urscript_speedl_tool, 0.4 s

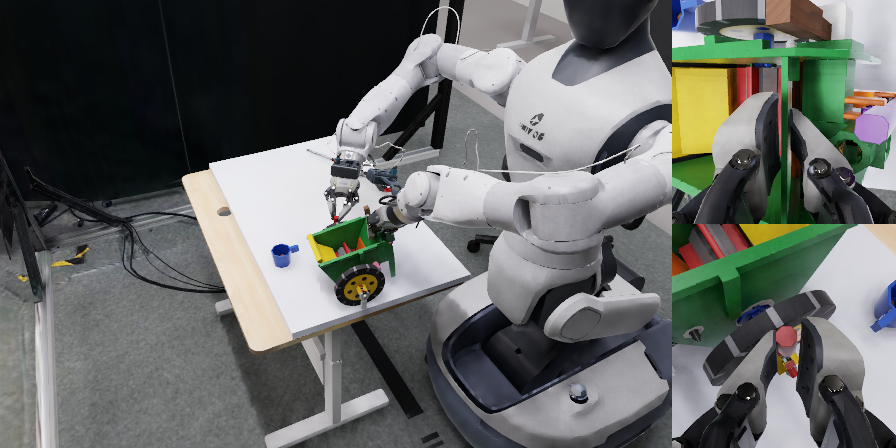R 2 845 1065, -23 53 -82, -97 -2 25, 11. L 85 824 993, -47 77 43, 88 36 32, 4. Camera 971, 0 63 78, 100 0 0

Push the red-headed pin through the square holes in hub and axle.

speedl(in_tool([-0.022, 0.001, 0.008, -0.01, 0.06, -0.01]), a=5) # right
rq_move(255) # right
speedl(in_tool([0.000, 0.000, 0.000, 0.00, 0.00, 0.00]), a=5) # left
rq_move(255) # left
